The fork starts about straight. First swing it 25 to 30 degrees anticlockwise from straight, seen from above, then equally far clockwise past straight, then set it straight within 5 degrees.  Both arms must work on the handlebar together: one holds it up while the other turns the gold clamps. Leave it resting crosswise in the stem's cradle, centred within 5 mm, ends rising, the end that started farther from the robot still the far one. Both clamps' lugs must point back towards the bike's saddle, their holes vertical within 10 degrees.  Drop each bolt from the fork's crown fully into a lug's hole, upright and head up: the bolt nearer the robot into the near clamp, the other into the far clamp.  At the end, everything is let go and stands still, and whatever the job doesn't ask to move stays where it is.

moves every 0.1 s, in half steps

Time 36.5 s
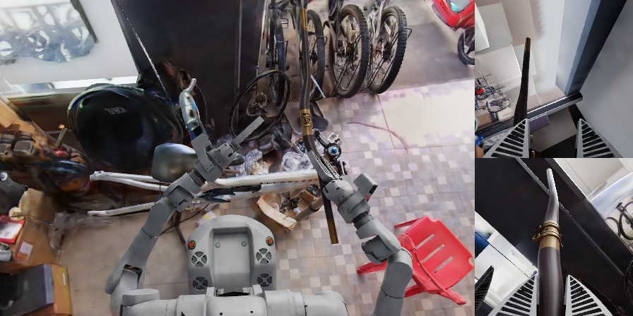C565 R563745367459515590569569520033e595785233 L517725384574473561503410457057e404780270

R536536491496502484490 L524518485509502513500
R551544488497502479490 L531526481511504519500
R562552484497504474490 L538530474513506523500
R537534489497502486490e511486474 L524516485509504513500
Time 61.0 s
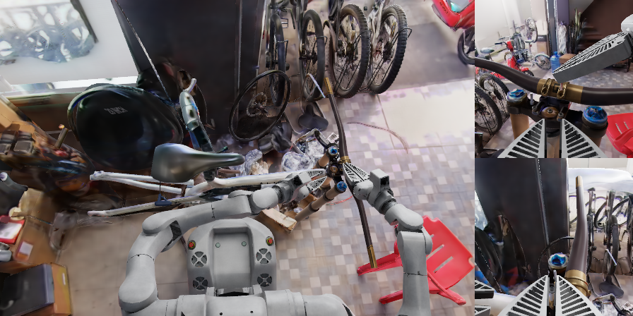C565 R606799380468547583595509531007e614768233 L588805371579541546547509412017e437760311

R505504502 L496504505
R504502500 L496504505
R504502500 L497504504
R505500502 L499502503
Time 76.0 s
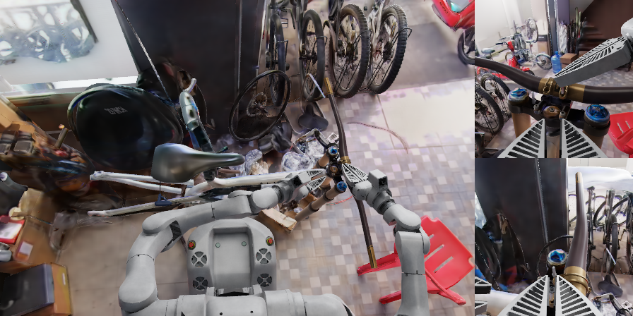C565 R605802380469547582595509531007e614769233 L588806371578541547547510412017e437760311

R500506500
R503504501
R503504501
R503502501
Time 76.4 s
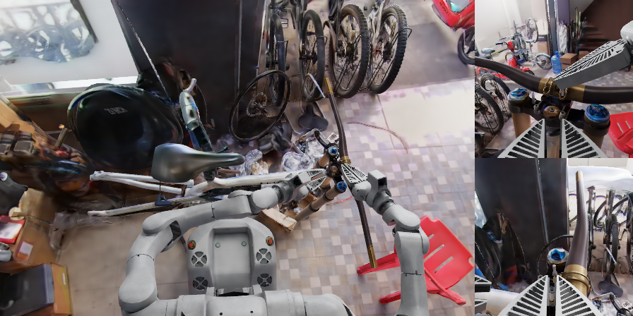C565 R605803380469547582595509531007e613769233 L588806371578541547547510412017e437760311

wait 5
R503496501
R503496501
R504496503
R503498501
R503496501
R501496502
R501496502
R501496502
hold
hold
hold
hold
R498500501
hold
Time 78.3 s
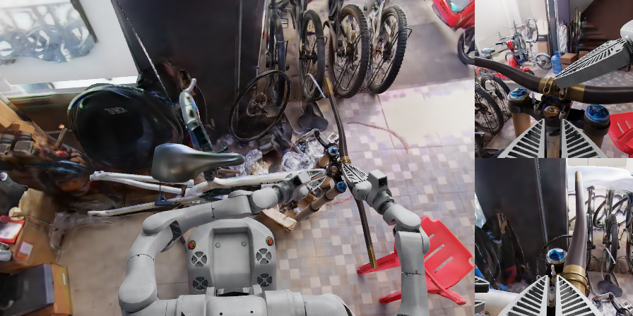C565 R606803381469547582595509531007e613769233 L588806371578541547547510412017e437760311

R500502500
R500504500
R498504501
hold
R497502499
R497504499
R497504499
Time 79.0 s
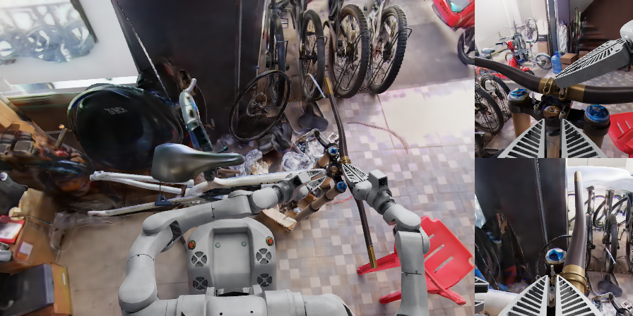C565 R606803381469547582595509531007e613769233 L588806371578541547547510412017e437760311

hold
hold
hold
R499500498501500497494
R497500499503502496494
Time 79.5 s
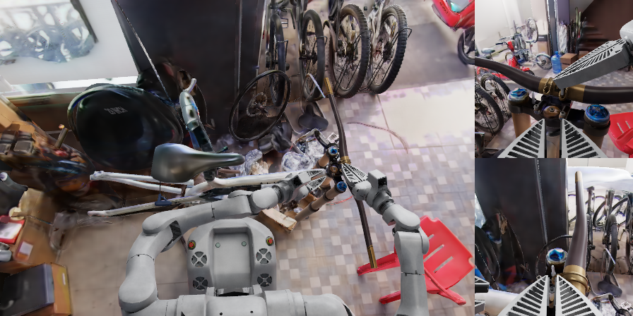C565 R606803381469547583595508530007e613769233 L588806371578541547547510412017e437760311

R499502498
R499504498
R499506498
R499506498
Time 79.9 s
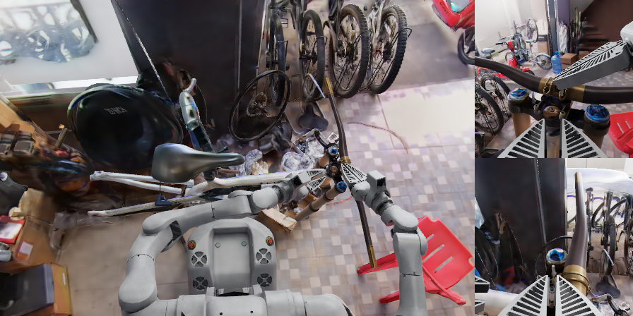C565 R605803381470547583595507530007e613770232 L588806371578541547547510412017e437760311

R502504499
R502504499
R502504499
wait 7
R500502500
hold
R500502500
hold
hold
hold
hold
R500502500
hold
R500502500500500500514
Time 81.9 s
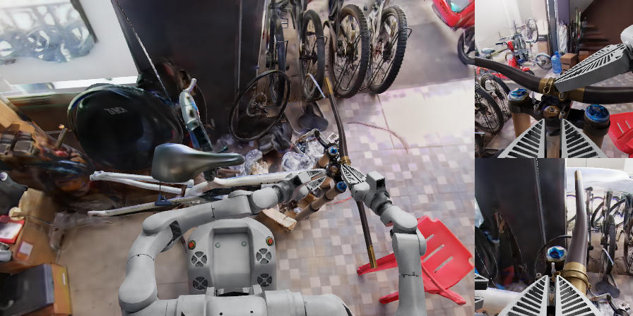C565 R605805381470547583595507530007e612770232 L588806371578541547547510412017e437760311

R500500500500500500508
R500500500500500500506
hold
hold
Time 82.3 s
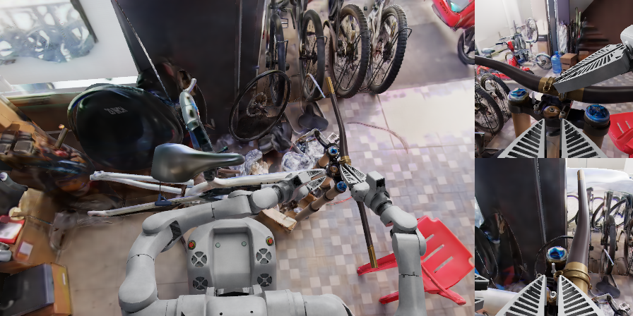C565 R605804381470547583595507530013e612770232 L588806371578541547547510412017e437760311

hold
R503492496
R503484494
R507464487
R505448479
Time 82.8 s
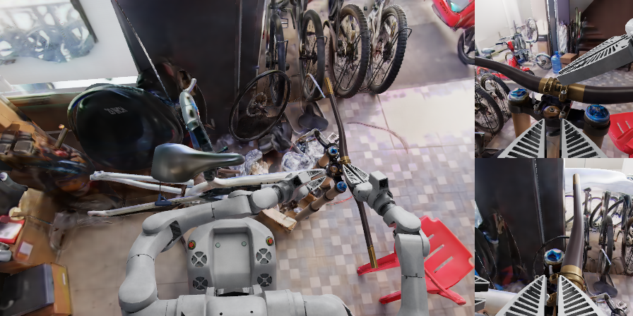C565 R607800379471547584595506529013e613769231 L588806371578541547547510412017e437760311

R504440470500498500505
R504438466500498500505
R504436461501498502508
R503434460499498503506
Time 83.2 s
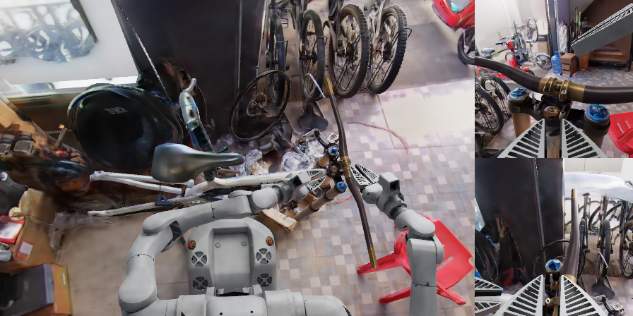C565 R610787373471546584595506529019e615765227 L588806371578541547547510412017e437760311

R500462475
R492490490
R492496498
R492494498
R493494499
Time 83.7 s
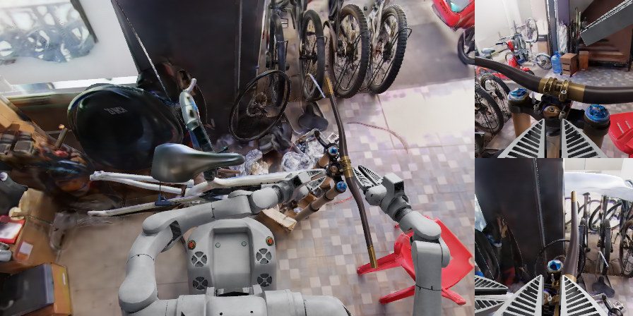C565 R610784371471547583595506530020e615764226 L588806371578541547547510412017e437760311

R493494499
R497494499
R497496499
hold
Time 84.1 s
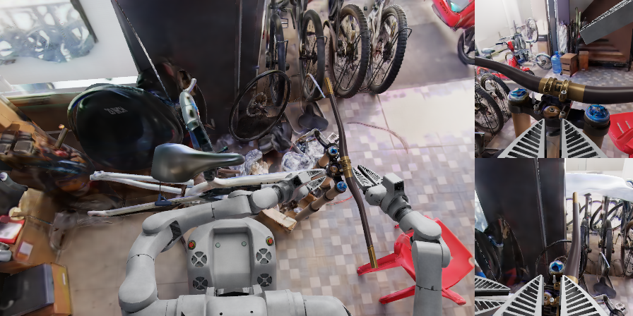C565 R609784370470547583595507530020e615764226 L588806371578541547547510412017e437760311

hold
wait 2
L509498511
L518496524
L531492540501500502500
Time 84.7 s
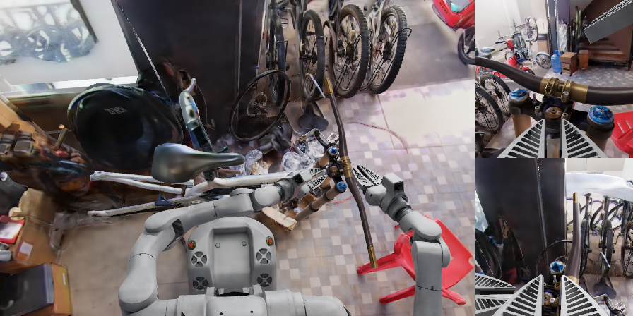C565 R609784370470547583595507530020e615764226 L590806374578542547547510412017e440759312

L537486550
L542482555
L541484553500500500500
L527486533
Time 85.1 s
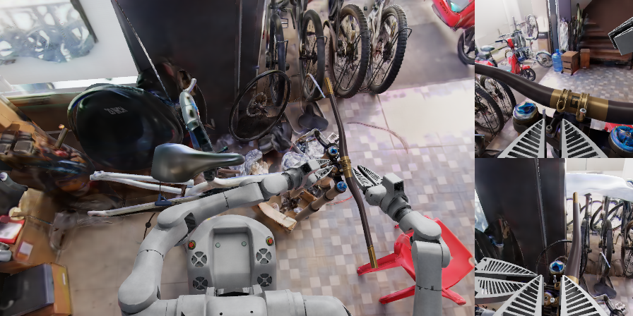C565 R609784370470547583595507530020e615764226 L597805383578543546547510412017e450754314

L524488528
L524494530
L522492527
L520496519
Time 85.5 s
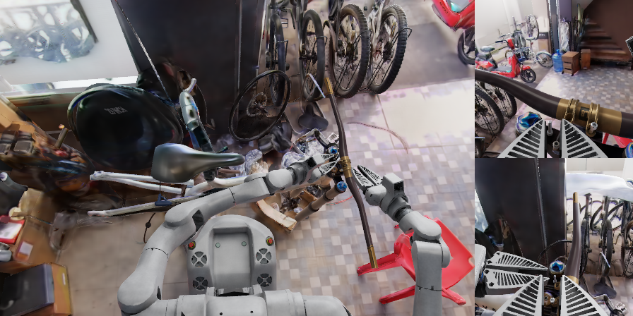C565 R609784370470547583595507530020e615764226 L601805388578543546547510412017e457750315

L519500517
L515502515
L512500509
L510502506
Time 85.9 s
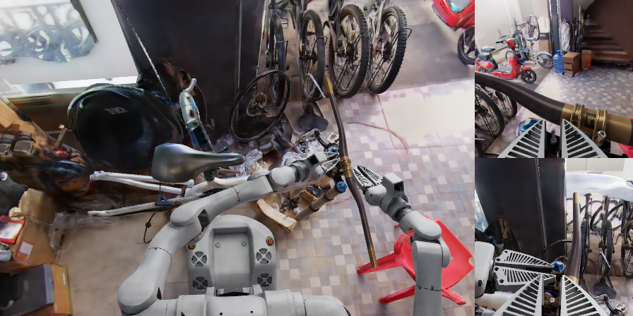C565 R609784370470547583595507530020e615764226 L603805391578542547547509412017e461749314

L509504504
L509506504
L509504504
L509504504
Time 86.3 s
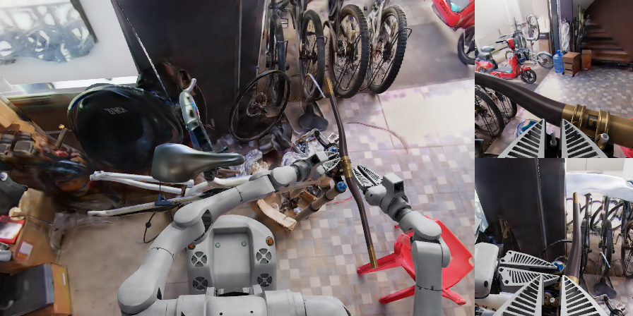C565 R609784370470547583595507530020e615764226 L604806392578542547547509412017e463748314

L506504503
L505502502
hold
hold
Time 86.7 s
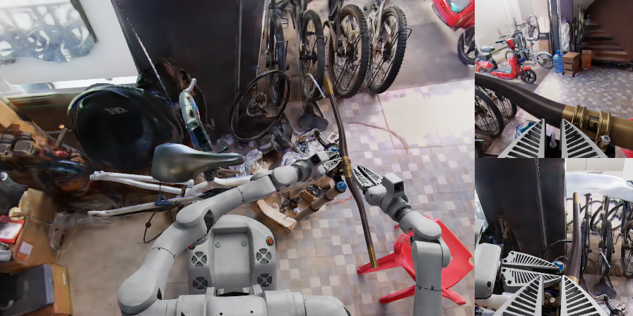C565 R609784370470547583595507530020e615764226 L605807392578542547547509412017e465748314

hold
hold
L500500500501500502483
L500500500501500502483
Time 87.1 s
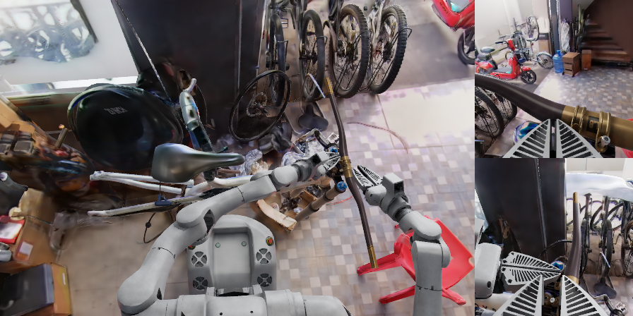C565 R609784370470547583595507530020e615764226 L606806392578542547547510412004e465748314

hold
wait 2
L498492496497498499497
L497482495
L493472492489496492497
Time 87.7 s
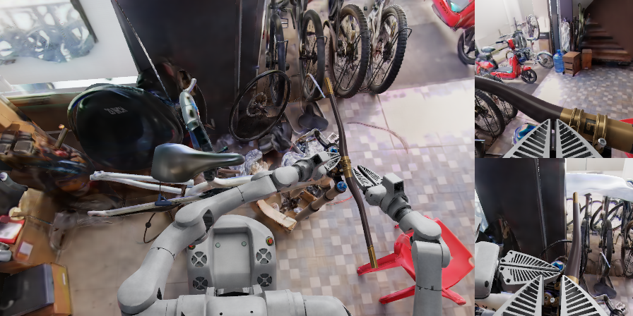C565 R609784370470547583595507530020e615764226 L605804391578542547548509413003e464748314

L491470489483494486497
R498500492499504507500 L489476481476490481497
R496500484500508516500 L488484475472488479497
R497498474500514525500 L490490469471488480497
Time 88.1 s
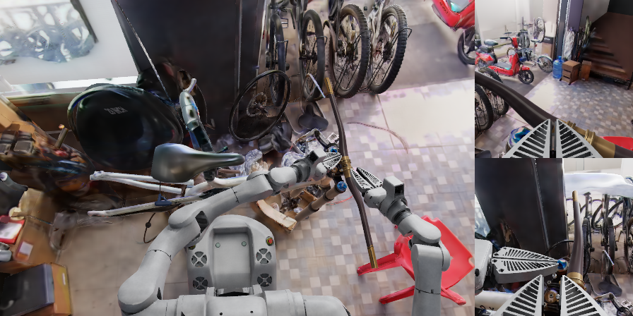C565 R608784368469545584595515527020e613766224 L604798388580539546554490416003e458753313

R495496471501516531500 L490492469470490478497
R494498469500518534500 L492490468469490476497
R496496468500518534500 L488490470470488478497
R496496468500518534500 L489490467470488478497
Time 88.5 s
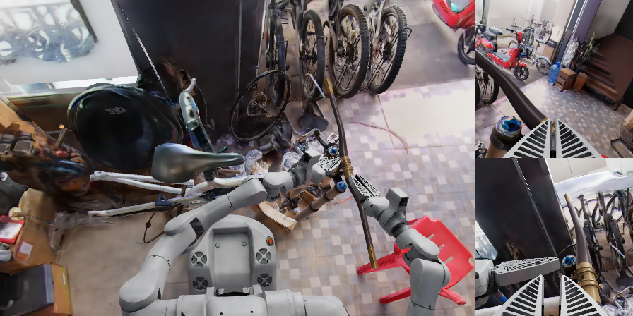C565 R607783361469538587591537516020e605773219 L602794383582536545556465425003e453762309

R496498468500518534500 L491490466469488476497
R495500471500518534500 L491490466469488476497
R495500471500518534500 L492488468470488478497
R498500476500518534500 L492490477470488478497
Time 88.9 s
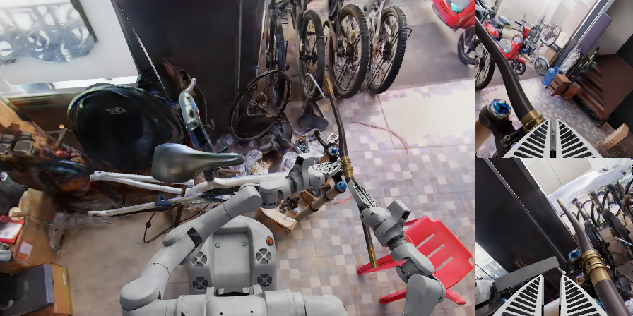C565 R605783356471532590583556506020e596778215 L600792378583533545555445437003e451770303

R499500482500518534500 L495492482469488476497
R501500493500518534500 L499492489469488476497
R502502499500518534500e464512488 L501494493470488475497
R501504506500516534500e467510491 L501494497470488475497
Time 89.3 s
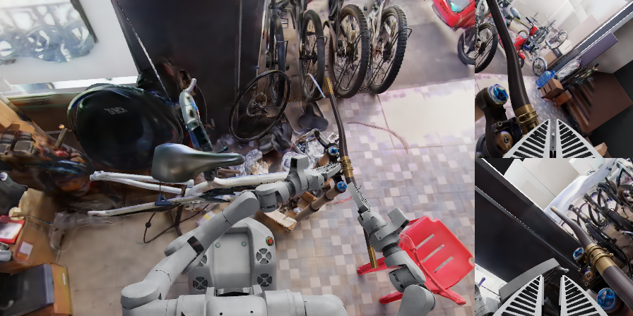C565 R605782354476524594564576497020e586783213 L599790377584528546549424457003e452777296

R504510511499518535500 L501496497469488476497
R503510514499518535500 L500498500469488476497
R503506519500518534500 L500500500469488476497
R506506519500518534500 L498502501469486476497
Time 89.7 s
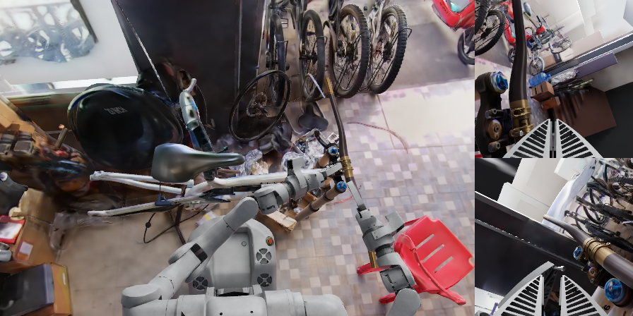C565 R605784356481520596543589489020e579786213 L598790377585524547538411477003e454781289

R505504518500518534500 L500500500469486476497
R503504519500518534500 L499500498469488476497
R502504520501518536500 L498500501469488476497
R503504521500518534500 L498502501469488476497
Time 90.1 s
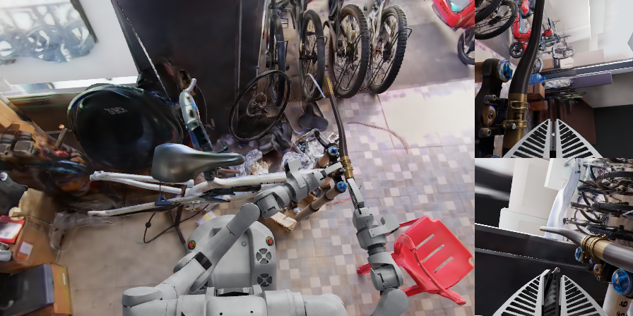C565 R606785359488517598519597485020e570788214 L598789377584521549525403498003e458785283

R504504523501516531500 L500500500469486476497e509510479
R501502527501514527500 L498502501469486476497e506508483
R500502530500512525500 L495502503471488477497
R501498522501508515500 L495500503481492486497
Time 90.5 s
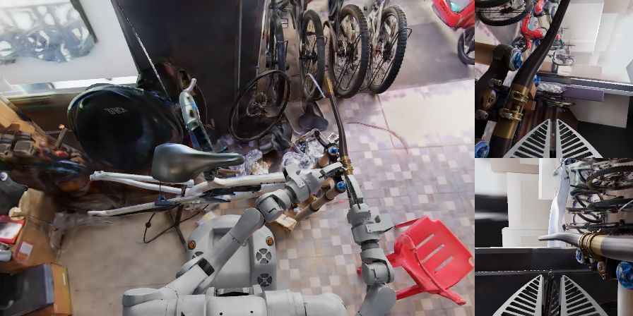C565 R607786363494516599500599484020e564790216 L598790377583518552510402518003e460787279

R500498521501504506500 L496500502492496493497
R498500522 L497500504e486496517
R498502522 L496500505e482494521
R499504519 L491500509
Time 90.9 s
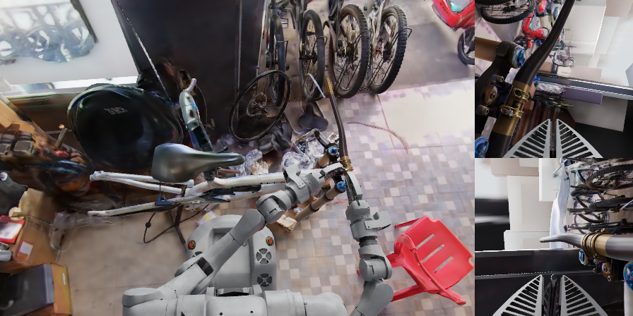C565 R607786366495515599498599485020e563791219 L598790377583518553508402520003e459786280

R500504516499502503500 L495498507
R501504515
R499502514
R499502514 Le484492520
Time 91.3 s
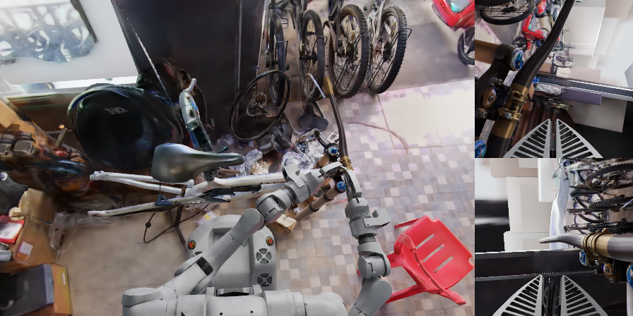C565 R606786368495515599497599485020e563792220 L598790377583517553507402521003e459786280

R501504513 Le483490523
R500504509 L493500508
R501502506
R500502504 L503500496
R500502504
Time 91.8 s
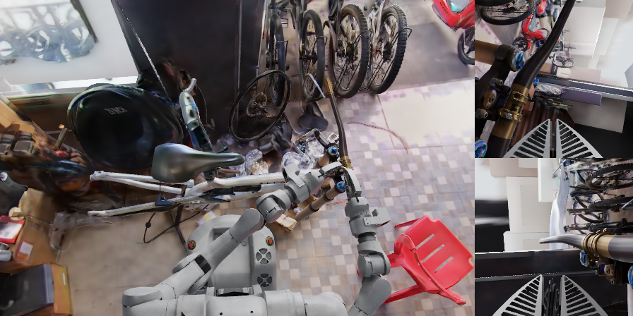C565 R607787369495515599497599484020e563792221 L598790377583517553507402521003e457785283

R500502504
R500502504
hold
hold
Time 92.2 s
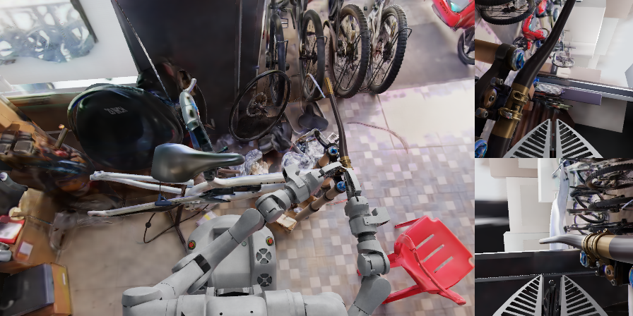C565 R607787370495515599497599484020e563792222 L598790377583517553507402521003e457785283

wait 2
R500502504
R501502511
R501500513
R500500512
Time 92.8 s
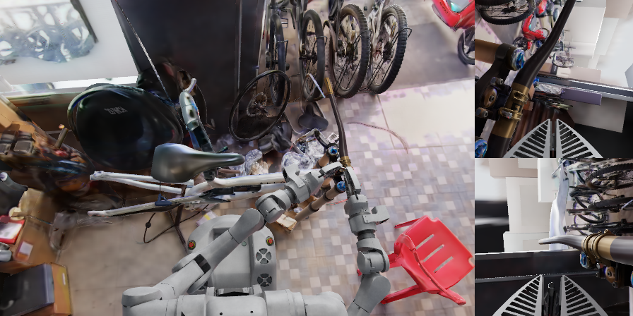C565 R607787371495516599497599484020e564793223 L598790377583517553507402521003e457785283

R501500511
R501500511
R500500509
R500500504500500500480
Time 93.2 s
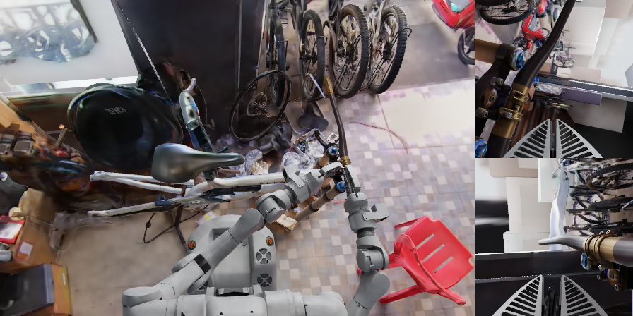C565 R607787373495516599497599484013e564793224 L598790377583517553507402521003e457785283

R501500502500500500480
R500498500500500500494
R500500500500500500494
R500500500500500500494
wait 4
L500500500500500500515
L500500500500500500515
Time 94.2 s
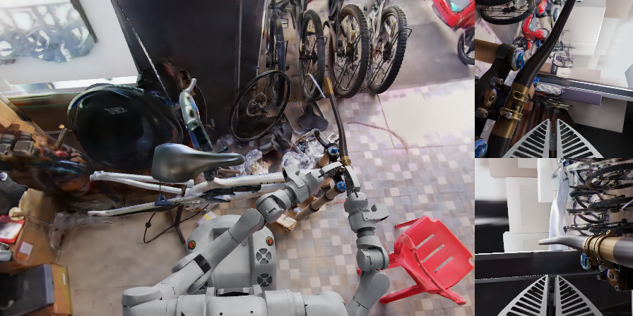C565 R607787373495516599497599484007e564793225 L598790377583517553507402521010e457785283

L500500500500500500513
hold
hold
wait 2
L484498495504502503500
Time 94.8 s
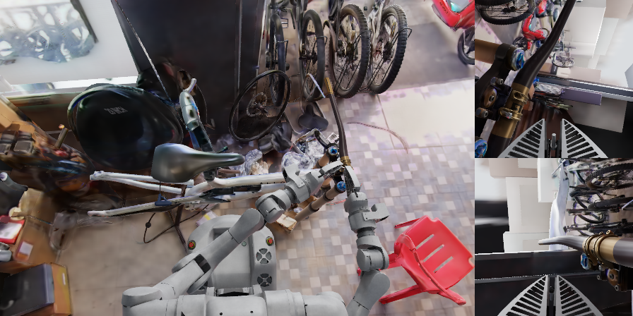C565 R607787373495516599497599484007e565793225 L597789377583517553507402520017e456785283

L467496493505502504500
R506500503502496492494 L460504490513504511500
R512500505503490485494 L458510491518506515500
R522498506503484476494 L467518491525510520500
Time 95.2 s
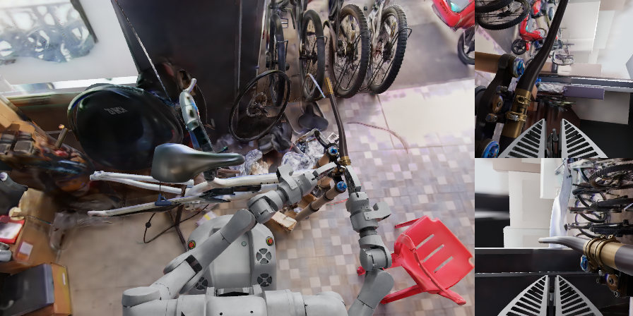C565 R608788374492515599505599485007e569793226 L591789375584518552515402511017e449786283

R526496511503482469494 L476520493529512523500
R526496511502480467494 L482520496531512524500
R525494512503480469494 L486518499532512526500
R526494511503480469494 L486518499532512526500
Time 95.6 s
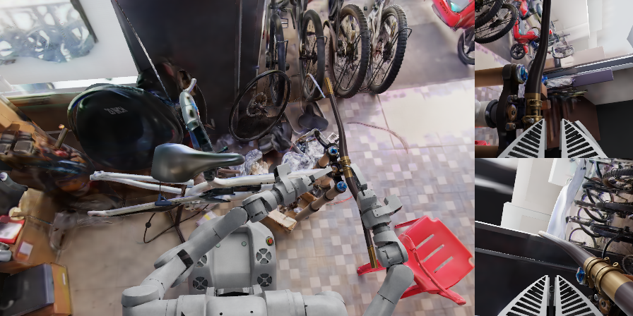C565 R612788376484516597525596489007e582791230 L588792373585521549529405492017e443784287

R526494511503480469494 L486518499531512524500
R526494511504480466494 L485520497531512524500
R526494511504480466494 L485518497532512526500
R526492511503480469494 L484518500532512526500
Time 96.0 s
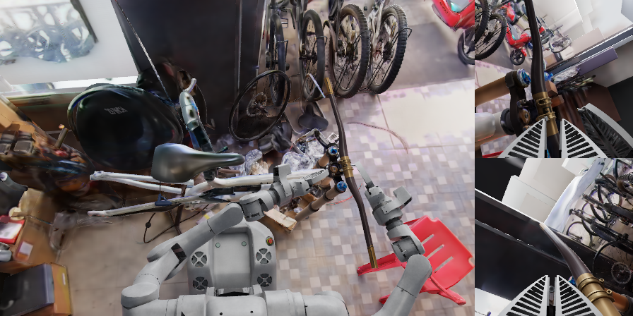C565 R617788378473519594550586497007e597785236 L586796372585526546544417466017e437780293

R528492510503480469494 L486518499531512524500
R526494511503480469494 L486518499531512524500e481484515
R521498509501480470494 L486518499532512526500
R516506509501480470494 L487518498531512524500
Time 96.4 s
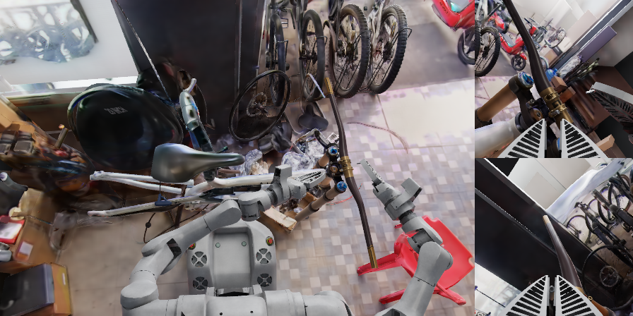C565 R621788381465524591568573507007e608777241 L584799370584530545552434446017e433776297

R511514508502480467494 L491516500531512524500
R504520507502480467494 L496512505531512524500
R498522505501480470494 L499508507531512524500
R498526505501480470494 L501506511534512525500
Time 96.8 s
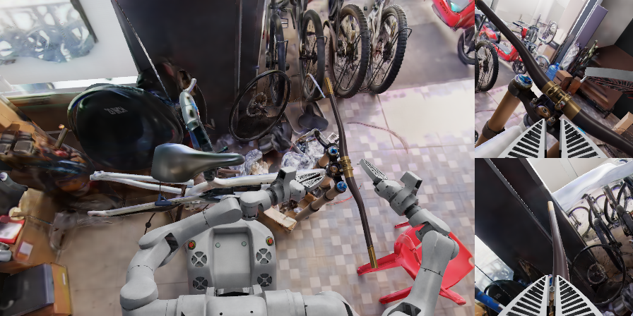C565 R621792382459531586581556519007e614770244 L584802370583534544556457429017e432771302

R498526505503480469494 L503508510534512525500
R496526505502482471494 L504508511531512524500
R496526502502486474494 L504506511529510523500
R498518501500490484494 L503502510519506514500
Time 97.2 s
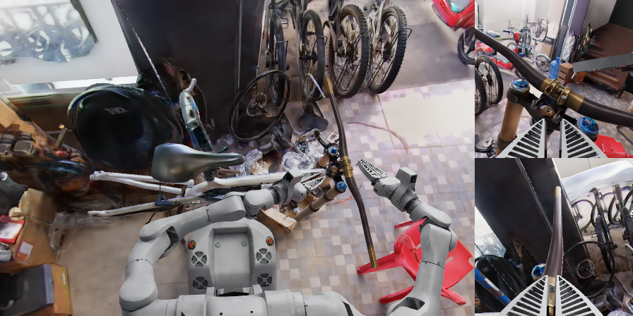C565 R621797383456537582587539529007e617766246 L586804370581537545554480419017e434765307

R497516499501494493494 L502500508516504512500
R500516500500496496494 L502504508516506512500
R500512500500498496494 L502504508515506510500
R500508500500498496494 L500502509512504509500e506498503
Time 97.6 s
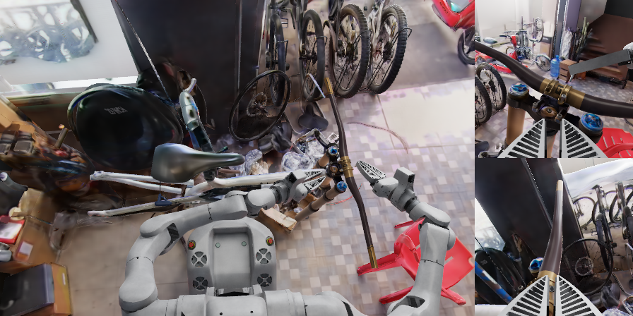C565 R620800383456539581588536531007e617766246 L586804370580539546552492415017e435763309

R497510499 L501504506512502509500e505498502
R497510499 L501502502507502505500
R500504500 L502504504512504509500
L504504507522508515500
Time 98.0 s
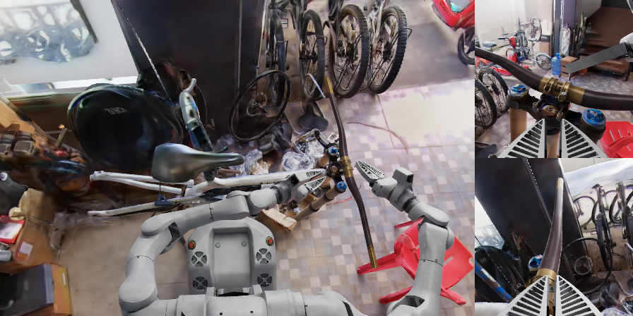C565 R620801383456540580588535531007e617766246 L587805370579540546550501413017e436761310

L504504507520508516500
L500498509511504508500
L499498507
L500502504
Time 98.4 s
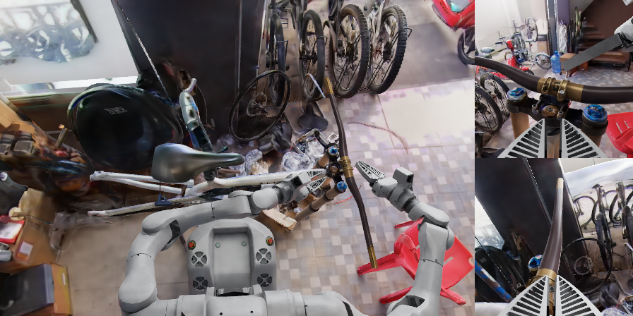C565 R620801383456540580588535531007e617766247 L588806371578541547547509412017e437759311

L498500505
hold
hold
hold
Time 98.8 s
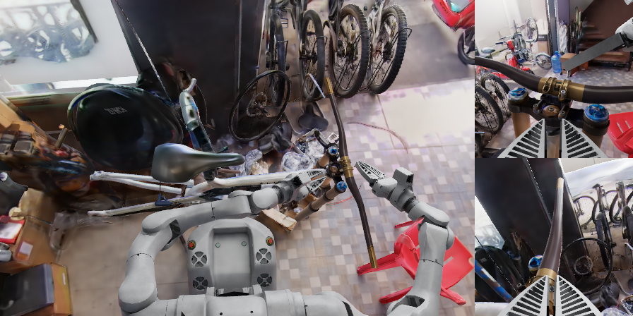C565 R620801383456540580588536531007e617766247 L588806371578541547547510412017e437759311

hold
hold
R500504500
R500506500502498499494
R500506500
